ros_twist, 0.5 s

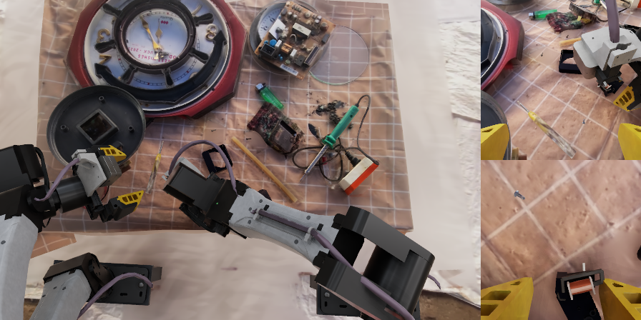R 190 80 20, 22 29 -93, 79 -61 0, 46. L 207 214 127, 46 -73 -51, -85 -53 1, 79. Camera 61 -11 814, 26 1 -96, 5 -100 0

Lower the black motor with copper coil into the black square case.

right_twist: {linear: {x: -0.003, y: 0.002, z: 0.001}, angular: {x: 0.00, y: 0.00, z: 0.00}}
right_gripper: {position: 0.045}
left_twist: {linear: {x: 0.000, y: 0.000, z: -0.001}, angular: {x: 0.00, y: 0.01, z: 0.00}}
left_gripper: {position: 0.078}
